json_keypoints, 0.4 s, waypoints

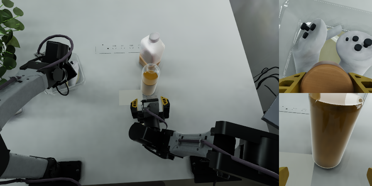R 250 -62 62, 95 0 -31, 3 -100 9, 93. L 374 296 70, 42 28 -86, 55 -83 0, 49. Camera 47 5 719, 34 -4 -94, -5 -100 3
{"right": {"points": [135.6, -61.4, 98.8, 248.1, -5.2, 56.4, 251.4, -118.0, 67.1]}, "left": {"points": [323.6, 263.0, 173.7, 393.1, 267.6, 70.2, 355.1, 324.6, 69.8]}}

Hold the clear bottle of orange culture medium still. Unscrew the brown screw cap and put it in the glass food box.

{"right": {"points": [109.8, -76.6, 129.9, 225.5, -22.2, 94.0, 223.9, -135.7, 96.6]}, "left": {"points": [324.7, 262.8, 164.4, 389.6, 270.7, 59.1, 354.9, 322.2, 59.9]}}
